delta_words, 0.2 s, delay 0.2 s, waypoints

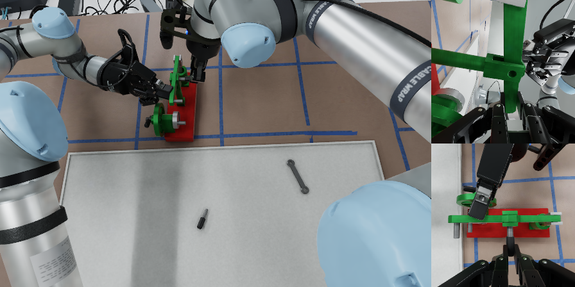R -76 636 466, -26 97 0, 2 1 100, 12. L -139 636 422, 93 -7 -36, 1 -98 20, 20. Camera 792, -3 91 41, 100 4 0

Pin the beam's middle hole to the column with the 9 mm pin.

R left 6 tipaway 0 close 12 L right 0 close 20
